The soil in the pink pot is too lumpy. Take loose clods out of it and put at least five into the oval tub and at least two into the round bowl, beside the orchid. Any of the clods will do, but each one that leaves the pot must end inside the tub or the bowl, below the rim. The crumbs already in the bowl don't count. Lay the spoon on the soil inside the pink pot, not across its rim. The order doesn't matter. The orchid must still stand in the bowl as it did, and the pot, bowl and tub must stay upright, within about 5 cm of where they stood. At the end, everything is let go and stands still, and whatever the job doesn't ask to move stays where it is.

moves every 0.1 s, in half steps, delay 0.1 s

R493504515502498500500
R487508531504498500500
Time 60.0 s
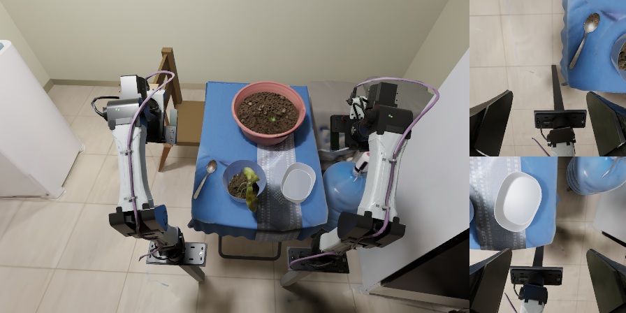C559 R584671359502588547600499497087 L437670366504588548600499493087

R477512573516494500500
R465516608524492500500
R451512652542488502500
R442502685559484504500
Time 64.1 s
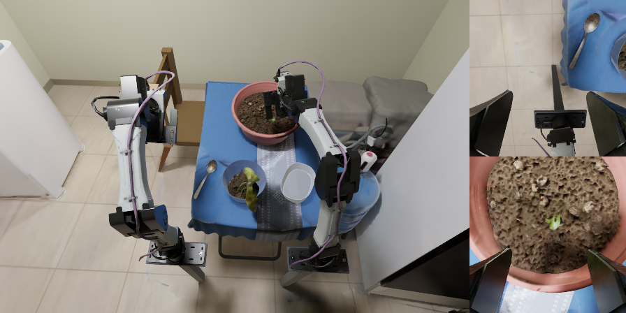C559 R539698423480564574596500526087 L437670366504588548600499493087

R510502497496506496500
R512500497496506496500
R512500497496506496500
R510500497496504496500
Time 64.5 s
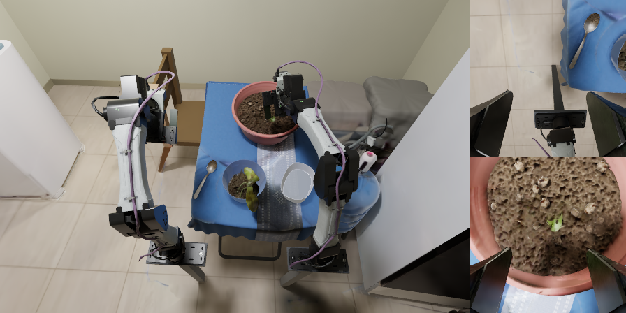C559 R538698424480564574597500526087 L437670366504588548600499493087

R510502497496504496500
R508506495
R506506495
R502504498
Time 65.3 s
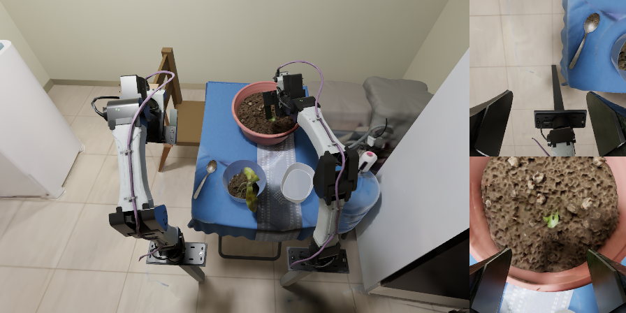C559 R539698423483566573597499524087 L437670366504588548600499493087

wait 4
R503506506500500500460
R505516510500500500460
R513542513483502496464
R522562516469504493488
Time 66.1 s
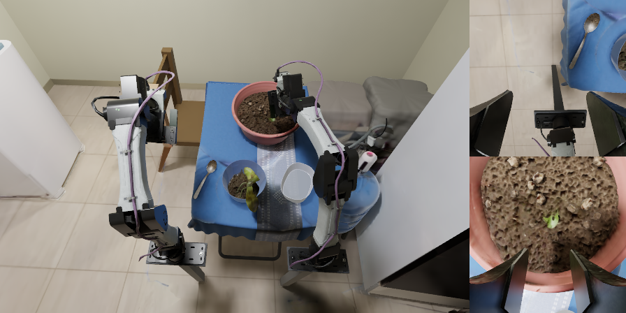C559 R539699424483567572597499524046 L437670366504588548600499493087

R524578514459506490493
R528592497451510489500
R531590487457510490500
R528584483467508491500
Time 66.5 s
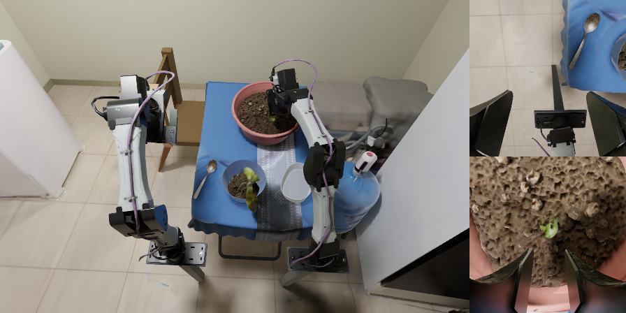C559 R539709430486577562597499522036 L437670366504588548600499493087

R526570477475506494500
R522554484483504496500
R519542490488504497500
R519542490488504497500
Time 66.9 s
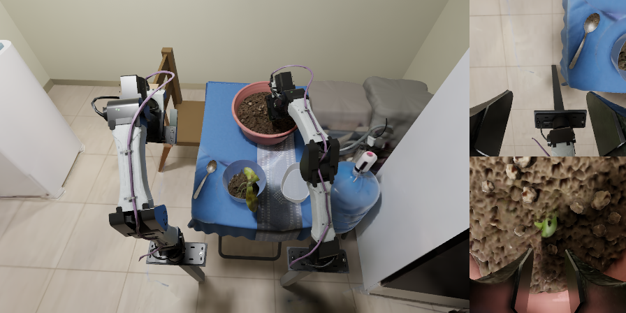C559 R540717429489583555598499521036 L437670366504588548600499493087

R519544488488504497500
R519538488488504497500
R513530487490502497500
R507530487490500497500
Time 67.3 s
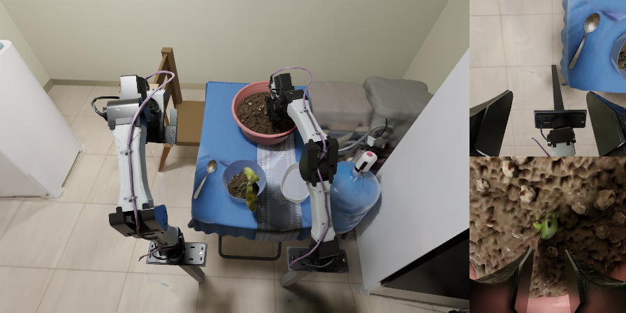C559 R540719429489584553598499521036 L437670366504588548600499493087

R509528487490500497500
R509526487490500497500
R509520487492500499500
R509516489494500499500
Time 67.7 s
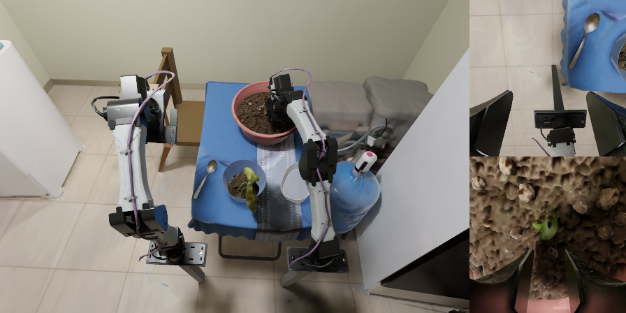C559 R540721429490585552598499521036 L437670366504588548600499493087

R507514489494500499500
R509514489494500499500
R507514489494500499500
R507514489494500499500
R507514491
R507512491
R506508495
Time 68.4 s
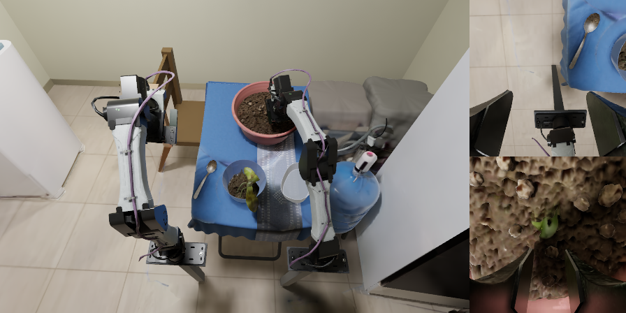C559 R540722428490586551598499521036 L437670366504588548600499493087

R504504498
hold
hold
hold
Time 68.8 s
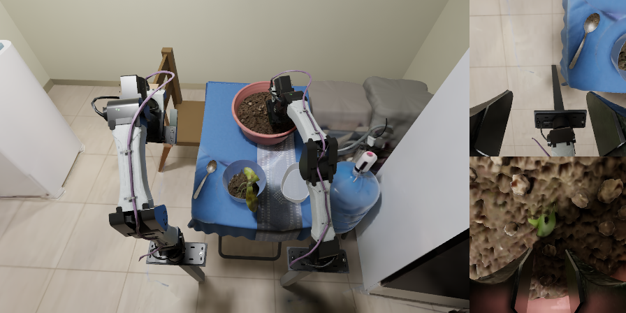C559 R541723427490586549598499521036 L437670366504588548600499493087

R498498502500498500463
R498498502500498500463
R498498502502498500482
R498496504502498500487
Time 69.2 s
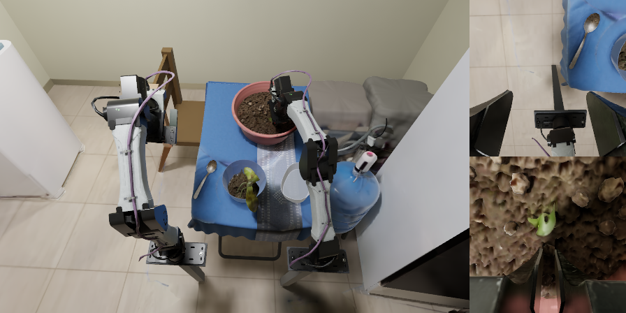C559 R541723427491587549598499521014 L437670366504588548600499493087

R498496504502498500487
R498496504502498500487
R498496504
R498496502
R498496502
R498496502
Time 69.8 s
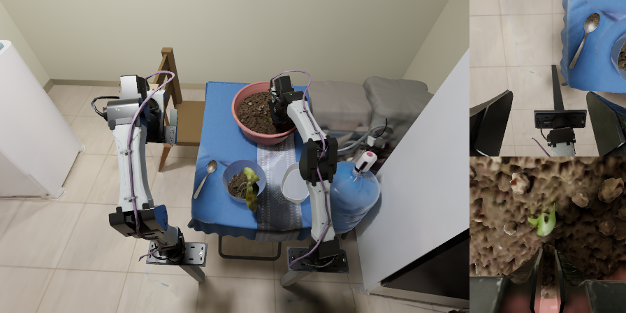C559 R541723427491587549598499521014 L437670366504588548600499493087

R498496502
R498496502
R498496502
R498496502
R498496502
R498486502
R498474502
R497454490498498500490
R497444472492496499490
R478434442490480499490
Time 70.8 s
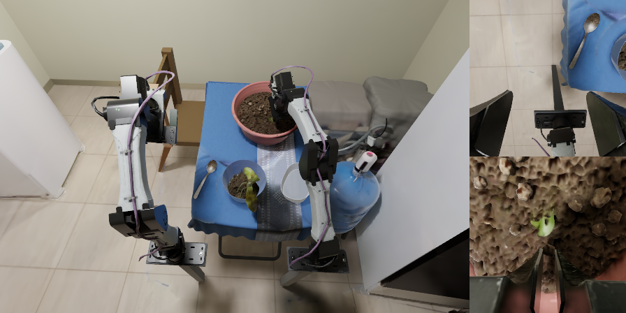C559 R541717429490585552598498521013 L437670366504588548600499493087

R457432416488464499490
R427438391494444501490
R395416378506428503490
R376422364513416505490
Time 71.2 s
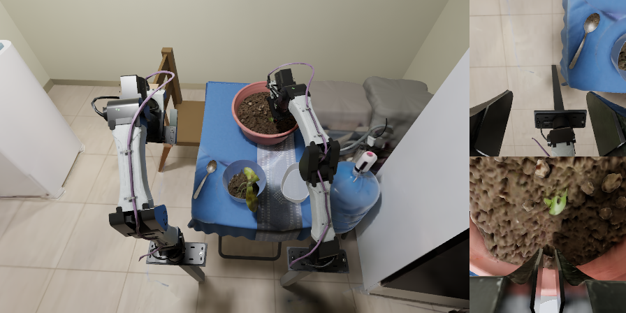C559 R538713419484588545593499536011 L437670366504588548600499493087

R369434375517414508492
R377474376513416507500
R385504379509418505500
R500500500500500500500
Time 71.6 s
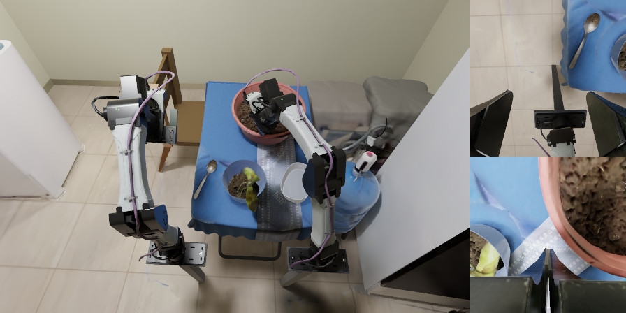C559 R519707398467587535571499570000 L437670366504588548600499493087

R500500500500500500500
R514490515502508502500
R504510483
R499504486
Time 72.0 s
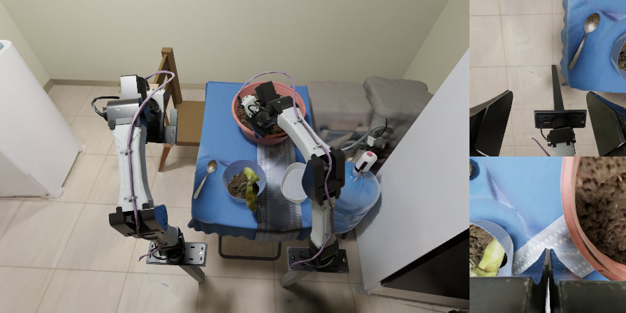C559 R517707398464587534567499574000 L437670366504588548600499493087

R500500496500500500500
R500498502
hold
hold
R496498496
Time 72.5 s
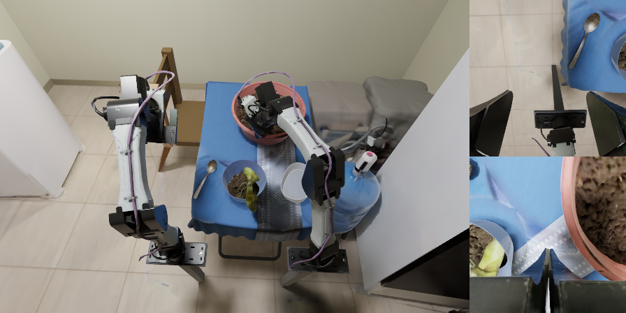C559 R517707398464587534567499574000 L437670366504588548600499493087

R496500496
R498500496
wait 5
R504498502500500500529
R509494507500500500529
R522490514498510498521
R530488519494520497500
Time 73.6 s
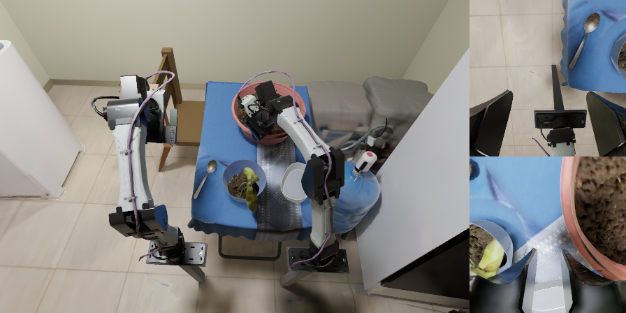C559 R517707399464587534567498574028 L437670366504588548600499493087

R559492526487556493500
R581494530481588490500
R591502543483614492500
R592506555487628495500
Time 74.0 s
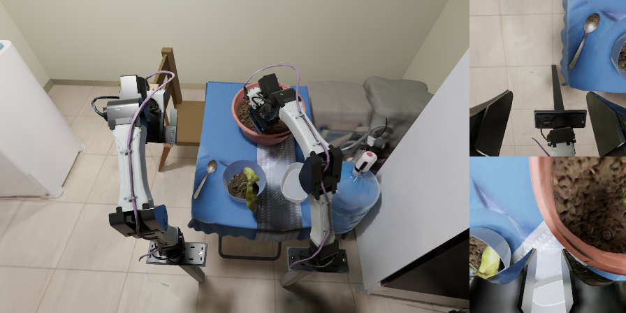C559 R523704405473588539581499558028 L437670366504588548600499493087

R577520567500616500500
R566528574511602505500
R551540543504568502500
R537542526502542500500
